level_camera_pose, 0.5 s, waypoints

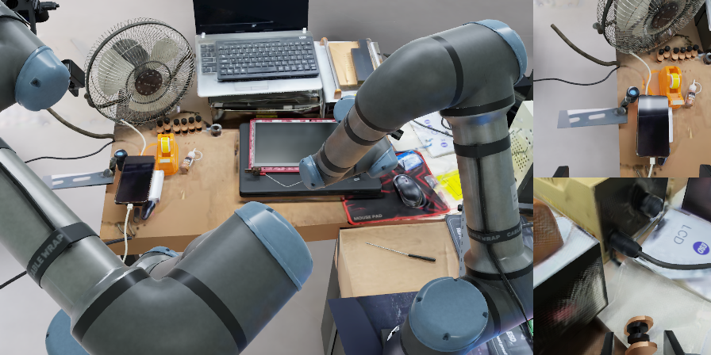R 339 1015 1069, 49 69 54, 74 0 -67, 39. L -389 619 743, -1 89 46, 100 -1 6, 88. Camera 1032, 0 75 66, 100 0 0
R585754517549569554574500433039 L403655436499589546600499506088

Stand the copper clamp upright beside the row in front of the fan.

R585754517549569554574500433034
